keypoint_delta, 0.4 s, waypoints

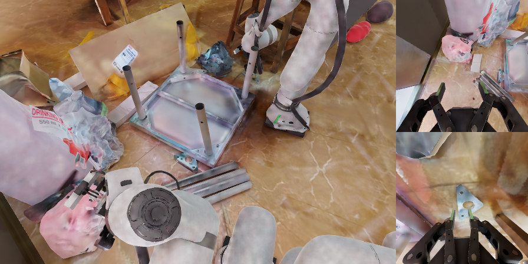R 328 983 1058, 15 98 -14, 70 -1 72, 35. L -210 612 146, -46 87 20, 40 0 92, 85. Camera 1024, 0 84 54, 100 0 0

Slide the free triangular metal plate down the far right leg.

R500532497501499502495500495 L500500500502500504498500496
